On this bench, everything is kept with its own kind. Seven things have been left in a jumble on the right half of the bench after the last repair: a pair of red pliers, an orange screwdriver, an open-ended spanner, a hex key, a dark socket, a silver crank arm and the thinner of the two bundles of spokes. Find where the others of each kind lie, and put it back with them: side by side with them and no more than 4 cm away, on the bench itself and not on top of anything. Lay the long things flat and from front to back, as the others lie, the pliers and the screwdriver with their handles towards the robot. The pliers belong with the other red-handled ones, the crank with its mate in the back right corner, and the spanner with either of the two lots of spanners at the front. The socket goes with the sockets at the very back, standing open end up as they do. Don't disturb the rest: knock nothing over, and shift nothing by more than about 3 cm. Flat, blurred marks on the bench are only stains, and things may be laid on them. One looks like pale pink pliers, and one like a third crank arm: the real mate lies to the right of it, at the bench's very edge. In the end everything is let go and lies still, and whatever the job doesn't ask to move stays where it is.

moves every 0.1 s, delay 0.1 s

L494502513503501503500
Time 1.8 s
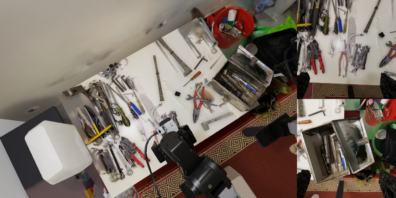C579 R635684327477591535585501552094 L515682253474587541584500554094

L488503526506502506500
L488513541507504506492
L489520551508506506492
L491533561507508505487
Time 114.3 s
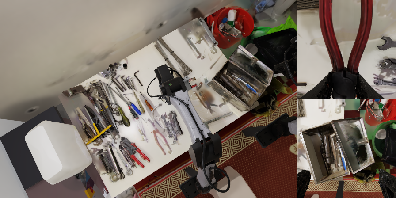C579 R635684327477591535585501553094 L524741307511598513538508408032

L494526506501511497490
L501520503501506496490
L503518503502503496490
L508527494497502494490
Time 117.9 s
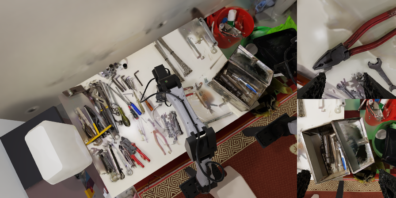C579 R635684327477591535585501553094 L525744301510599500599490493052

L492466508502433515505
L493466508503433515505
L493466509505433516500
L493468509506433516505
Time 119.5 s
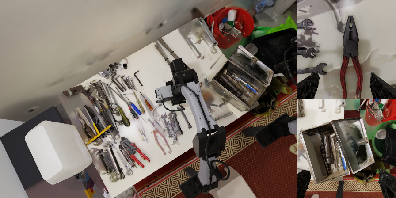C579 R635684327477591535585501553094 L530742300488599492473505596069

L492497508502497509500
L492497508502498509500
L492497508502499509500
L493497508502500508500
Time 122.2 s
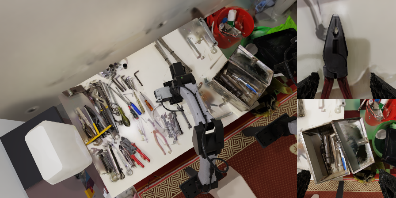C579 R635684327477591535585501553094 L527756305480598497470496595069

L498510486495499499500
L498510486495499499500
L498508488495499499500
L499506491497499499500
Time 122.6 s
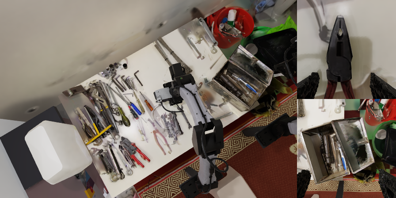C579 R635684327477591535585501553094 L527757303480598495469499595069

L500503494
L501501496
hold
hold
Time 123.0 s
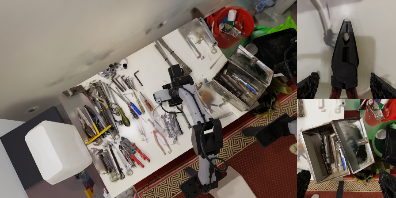C579 R635684327477591535585501553094 L527759301481598493468501595069

hold
hold
hold
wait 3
L500499501500500500460
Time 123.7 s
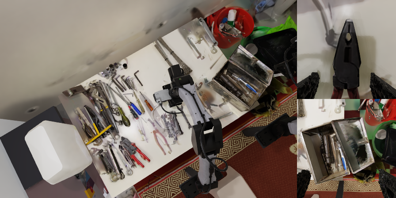C579 R635684327477591535585501553094 L527759301481598492468501595069

L500499501500500500460
L500499502500500500460
L500499502501500500468
L500499502501500500469
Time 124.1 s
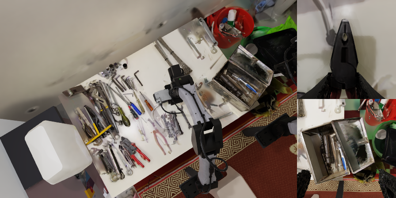C579 R635684327477591535585501553094 L527759301481598492468501595033

L500499502501500500469
L500499502
L500499502
L500499502
L500499502
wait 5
L500472501503501501490
L500445501506502502490
L497426502508509502490
L494411502511516503490
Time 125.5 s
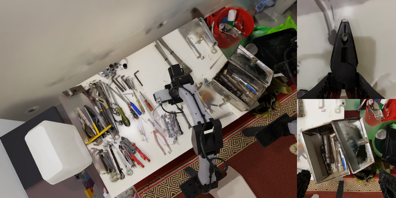C579 R635684327477591535585501553094 L527754301481598492469502595033

L481413488512539504490
L469425472510559505490
L461452444503569506490
L457475431499572507490
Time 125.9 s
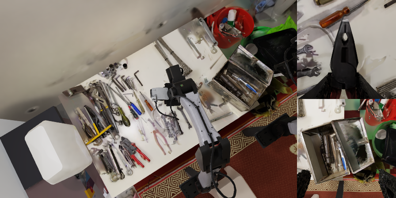C579 R635684327477591535585501553094 L517733292479597507508494600033

L458494430499570508490
L458501434500570508490
L453506442504560510490
L448508448507550511490
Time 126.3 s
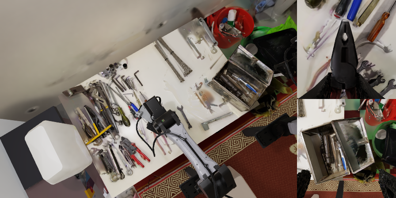C579 R635684327477591535585501553094 L502737263485599508557502582033

L462521464507538509490
L478533480505529505490
L496533497505522502490
L506532506504516499490
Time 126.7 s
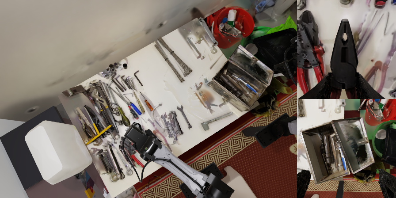C579 R635684327477591535585501553094 L494747248487599510575503566033

L504521509505511499490
L501510508505507501490
L499502509506505502490
L499500509506504502490
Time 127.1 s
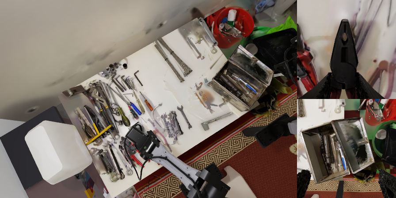C579 R635684327477591535585501553094 L495752249489599510579502561033

L501500507506503501490
L502501507505503501490
L501500506505503501490
L499497505504502501490
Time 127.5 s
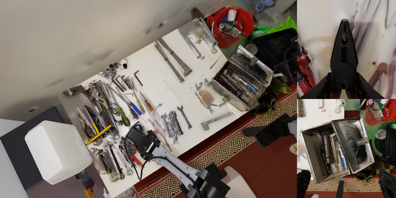C579 R635684327477591535585501553094 L495754250490599513581500559033

L498495504503501502490
L498495502
L499496501
L500496500
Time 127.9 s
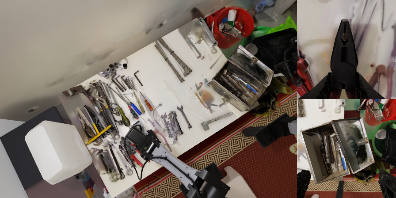C579 R635684327477591535585501553094 L495754251490598515581499558033

L500496500
L500496500
L500497500
hold
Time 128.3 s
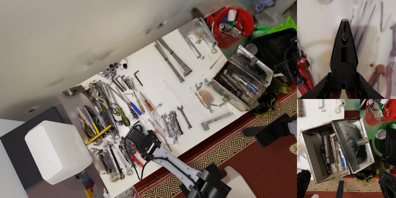C579 R635684327477591535585501553094 L495752251489598516581500558033

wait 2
L498507501
L496514503501500501490
L498519501500500500490
L501524499499500498490
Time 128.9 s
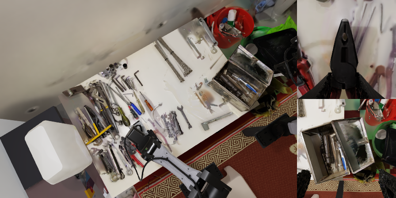C579 R635684327477591535585501553094 L494753251487598517581500558033

L501520499
L500517500
L500515500
L500514500
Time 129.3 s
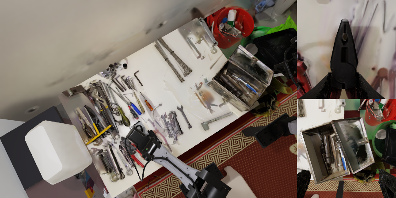C579 R635684327477591535585501553094 L494755251487598517581501558033

L501514499498500497490
L501514499498500497490
L501511499
L501506499
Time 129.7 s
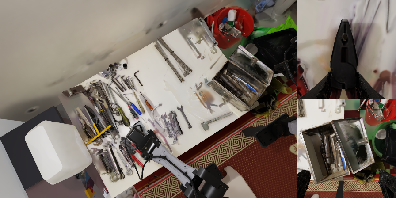C579 R635684327477591535585501553094 L495758251489598516581500558033

hold
hold
hold
hold
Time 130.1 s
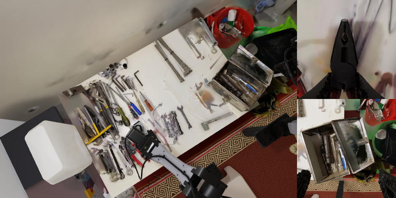C579 R635684327477591535585501553094 L495758251489598516581500558033

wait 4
R496495490505495501500 L500500500500500500514
R491491481509490501500 L500499500500500500513
R480501472509481501491 L500500500500500500511
R470510469508475500491
R456532468502468498485 L500475499501500501500
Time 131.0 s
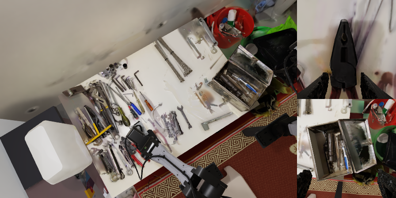C579 R631685318472589536577498564086 L495758251489598516581500558044

R445547468498463497490 L501451499502499503500
R438553462498459498485 L501432498503499503500
R435551457500457501490 L500420499504499505500
R433545452503455506485 L510416491504497503518
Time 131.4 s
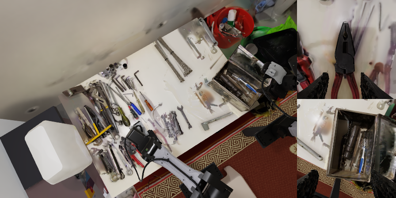C579 R613703304467593517543499590067 L493744251485597519581501559044

R431539450505454511490 L523418480504496499518
R437541449505454513485 L524420474505494498529
R442544449504455513490 L518421474507493500519
R460551461502462510488 L512432478506493501520
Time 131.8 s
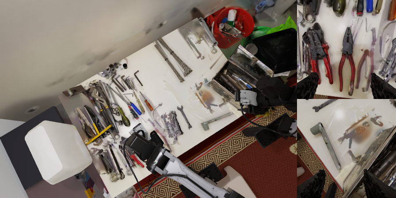C579 R596719286459591500497499600049 L496720246480595524578500562080

R474554473501468507493 L508443483505494501511
R490547486500477505493 L501457491505496502510
R498540492499484503500 L494464496506497505500
R497522495499489503500 L496475499505498504500
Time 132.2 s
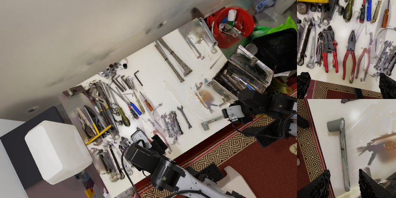C579 R593737278461591488471500596040 L494706242476593528575500567094

R496510498499494503500 L499482500504499503500
R494502499499496504500 L502486501503500502500
R497502499498497503500 L502486501502500502500
R499502498498498502500 L502486501502500503500
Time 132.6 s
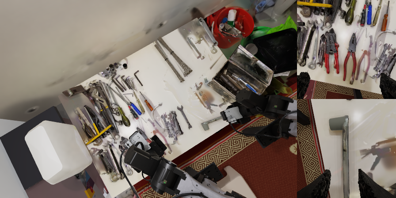C579 R592739278459590487467499595040 L494705242475593529574499567094

R500503498498498501500 L501486501502500503500
R500503498 L501488501502500503500
R500503498 L502491500
R500502499 L502494500
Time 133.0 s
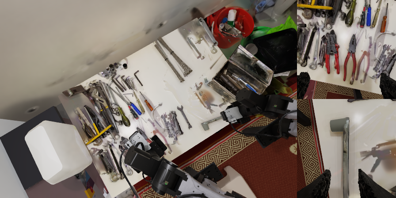C579 R592739278458590485466499594040 L494703242473592530574500567094

L501497500
hold
hold
hold
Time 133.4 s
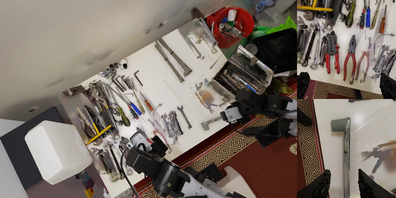C579 R592739278458590485466500594040 L494702242473591530574500567094

R489503503501501503500
R478506504502502506500
R474515501502501506500
R474521497501500504500
R479525494501500502500
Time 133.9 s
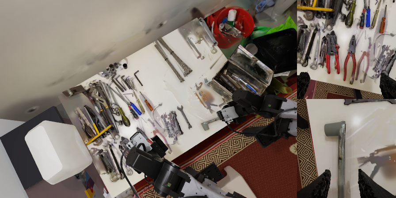C579 R587745278456589485465499594040 L494702242473591530574500567094

R483527494500500501500
R489523496501501500500
R492520498
R496515498501502500500
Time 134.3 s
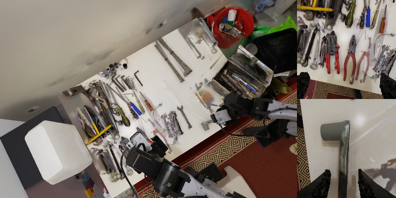C579 R585754276458589483463500593040 L494702242473591530574500567094

R499514499501502499500
R499509499
R499504499
R498501500
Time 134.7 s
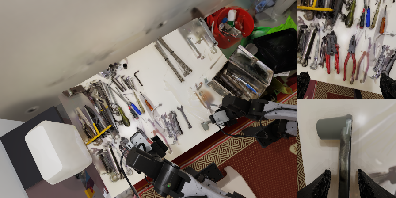C579 R585757276458589483464501593040 L494702242473591530574500567094

hold
hold
hold
hold
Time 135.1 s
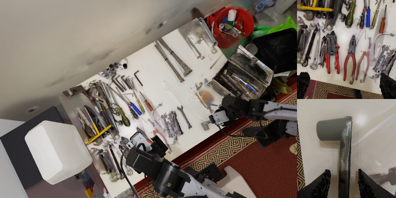C579 R585757275458589483464501593040 L494702242473591530574500567094

hold
R500501501501501499460
R500500501501501499460
R500500500500500500482
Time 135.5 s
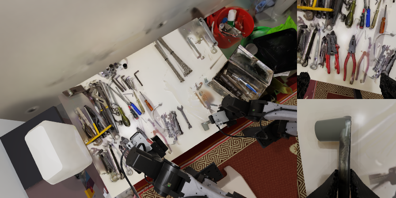C579 R584757276458590485465500594013 L494702242473591530574500567094

R501500500500500500487
R501500500500500500487
R501500500500500500487
R499474500501500502490
R498449501501501505490
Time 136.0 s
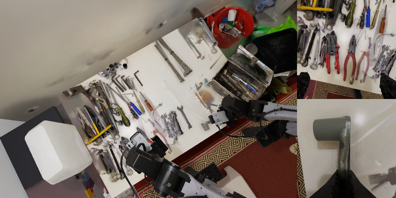C579 R585757276459590485465500594013 L494702242473591530574500567094

R499432500501505503490
R496423500501509503490
R494426511499521496490
R497434523496533489490
